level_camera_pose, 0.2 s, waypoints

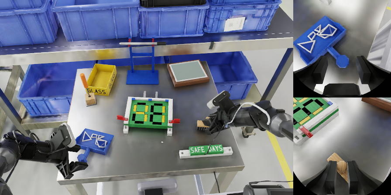R 208 678 497, -42 76 50, 76 -1 64, 18. L -226 700 366, 52 80 30, 48 1 -88, 56. Camera 736, -1 75 67, 100 2 0
R552669374458576550576499564018 L444675342552580530548501412056

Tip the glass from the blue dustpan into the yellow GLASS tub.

R552669374458576550577499564000 L444675342552580530548501412052
